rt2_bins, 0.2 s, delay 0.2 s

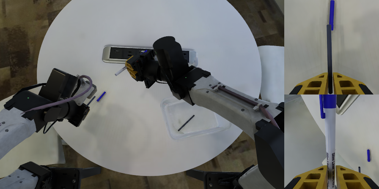R 362 47 134, 37 77 -52, -56 -26 -79, 8. L 229 207 67, 22 -14 -97, -51 -86 1, 4. Camera 71 -8 725, 31 2 -95, 3 -100 -1

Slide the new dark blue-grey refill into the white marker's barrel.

0 128 128 127 128 129 128 255 126 120 147 136 141 124 255
